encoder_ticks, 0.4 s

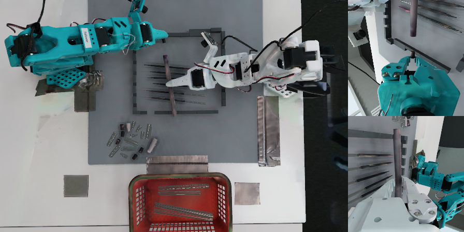R joints -6 -14 79 -41 6, -38 6 62, -14 90 -41, -11 40 91, 9. L joints -10 -43 76 8 -3, 64 23 57, 22 -70 -68, -12 67 -73, 7. Camera -117 -19 865, 1 2 -100, 5 -100 -2
1982,1889,2947,1586,2112,9,1930,1564,2907,2142,2017,7

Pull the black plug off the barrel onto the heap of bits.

1983,1889,2947,1586,2112,0,1915,1567,2905,2137,2008,0
